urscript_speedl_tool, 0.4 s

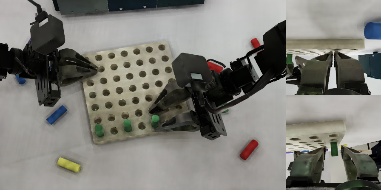R 28 669 262, -79 58 -20, 19 -9 -98, 31. L -100 675 363, 82 55 17, -20 0 98, 2. Camera 702, 0 91 42, 100 0 0

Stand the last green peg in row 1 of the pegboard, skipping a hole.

speedl(in_tool([-0.051, 0.001, -0.066, 0.11, 0.23, 0.40]), a=5) # right
rq_move(137) # right
speedl(in_tool([0.000, 0.000, 0.000, 0.01, 0.00, -0.02]), a=5) # left
rq_move(248) # left
